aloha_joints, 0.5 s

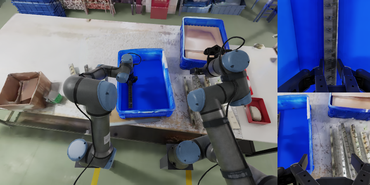R joints -73 -54 -112 -76 82 14, 374 -370 434, 49 0 -87, 0 -100 0, 88. L joints -102 -118 -101 -50 90 -16, 561 54 34, -1 0 -100, 6 -100 0, 31. Camera -125 -50 1085, 50 2 -87, 2 -100 -1
[-1.776, -2.066, -1.771, -0.879, 1.576, -0.279, 0.35, -1.269, -0.936, -1.951, -1.329, 1.426, 0.252, 1.00]

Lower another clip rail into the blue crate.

[-1.769, -1.940, -1.684, -1.091, 1.577, -0.272, 0.35, -1.269, -0.936, -1.951, -1.329, 1.426, 0.252, 1.00]
